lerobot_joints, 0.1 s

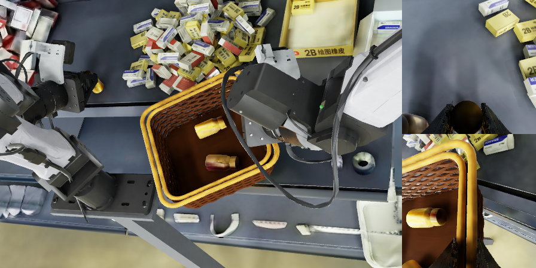R joints 81 83 31 10 21 57, 116 30 73, 47 62 -63, 40 -79 -47, 13. L joints 50 68 14 -3 42 48, 230 401 41, 78 -14 -62, -19 -98 -2, 24. Camera -255 -194 699, 44 40 -81, 17 -92 -36
{"right_j1.pos": 81.5, "right_j2.pos": 82.9, "right_j3.pos": 30.5, "right_j4.pos": 9.8, "right_j5.pos": 21.0, "right_j6.pos": 56.6, "right_grip.pos": 14, "left_j1.pos": 50.0, "left_j2.pos": 67.6, "left_j3.pos": 13.7, "left_j4.pos": -3.1, "left_j5.pos": 42.5, "left_j6.pos": 48.0, "left_grip.pos": 25}

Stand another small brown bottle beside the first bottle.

{"right_j1.pos": 81.5, "right_j2.pos": 82.9, "right_j3.pos": 30.5, "right_j4.pos": 9.8, "right_j5.pos": 21.0, "right_j6.pos": 56.6, "right_grip.pos": 0, "left_j1.pos": 49.6, "left_j2.pos": 68.7, "left_j3.pos": 13.1, "left_j4.pos": -1.9, "left_j5.pos": 43.4, "left_j6.pos": 46.6, "left_grip.pos": 0}
